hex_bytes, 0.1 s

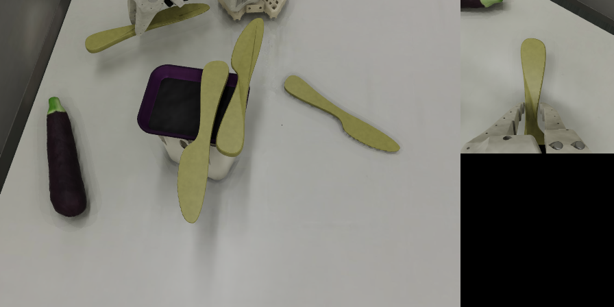R -133 431 404, -30 94 -15, -40 2 92, 15. Camera 495, -1 90 43, 100 1 0

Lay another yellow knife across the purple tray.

85374F72F854833718FFF
